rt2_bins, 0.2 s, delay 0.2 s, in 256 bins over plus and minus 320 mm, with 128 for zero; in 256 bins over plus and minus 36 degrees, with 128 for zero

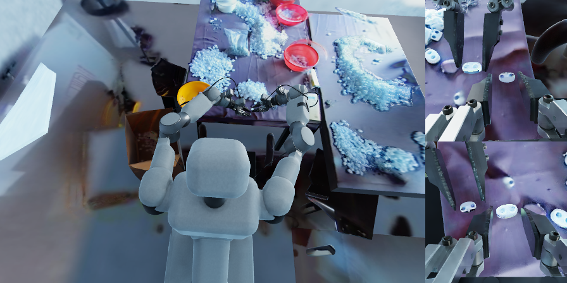R 683 -214 10, 13 66 -74, 98 -20 -1, 32. L 647 -186 9, 5 -79 -61, -100 -6 -1, 26. Camera -180 2 1174, 46 2 -89, 7 -100 1

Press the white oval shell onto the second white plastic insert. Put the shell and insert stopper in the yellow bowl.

0 128 128 128 128 128 127 235 128 128 128 129 128 128 253
